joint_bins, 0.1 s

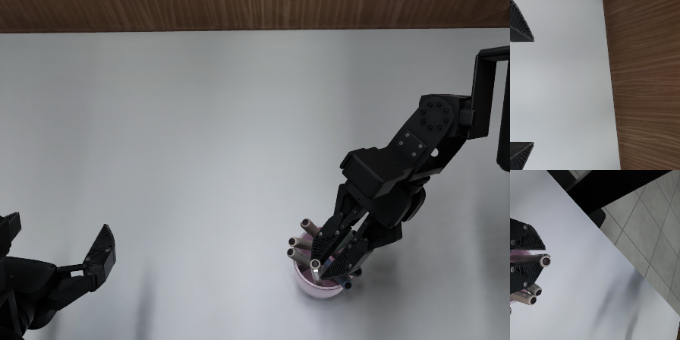R joints -106 -34 148 -88 -55 -29 57, 330 -84 150, -52 50 -70, 76 64 -11, 15. L joints 22 18 17 -160 47 80 21, 373 235 204, 80 -9 -60, -13 -99 -2, 108. Camera 167 -25 872, 37 4 -93, 1 -100 -4

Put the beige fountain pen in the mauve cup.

130 129 128 130 128 127 128 0 128 128 128 128 128 128 128 255
